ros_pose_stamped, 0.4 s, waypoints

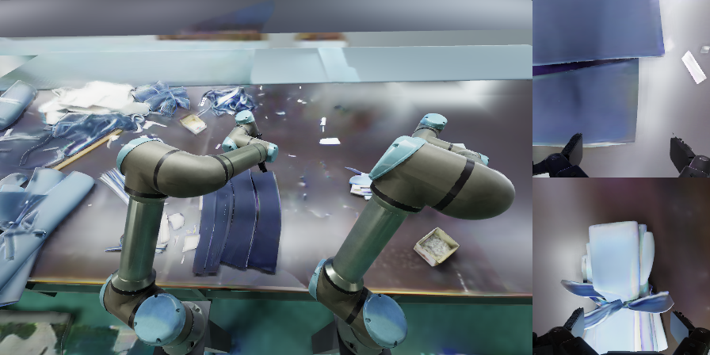R 580 -592 124, 0 0 -100, -96 27 0, 88. L 704 30 78, 3 -25 -97, 99 12 0, 88. Camera -93 1 915, 65 2 -76, 1 -100 -2
right_pose: {position: {x: 0.5802, y: -0.5921, z: 0.1241}, orientation: {x: -0.604, y: 0.797, z: 0.000, w: 0.001}}
right_gripper: {position: 0.0876}
left_pose: {position: {x: 0.7037, y: 0.0302, z: 0.0778}, orientation: {x: 0.658, y: 0.742, z: -0.084, w: 0.097}}
left_gripper: {position: 0.0876}

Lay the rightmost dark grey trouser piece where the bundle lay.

right_pose: {position: {x: 0.5849, y: -0.4407, z: 0.1270}, orientation: {x: -0.603, y: 0.797, z: -0.005, w: 0.021}}
left_pose: {position: {x: 0.7047, y: 0.0282, z: 0.0732}, orientation: {x: 0.657, y: 0.742, z: -0.086, w: 0.100}}
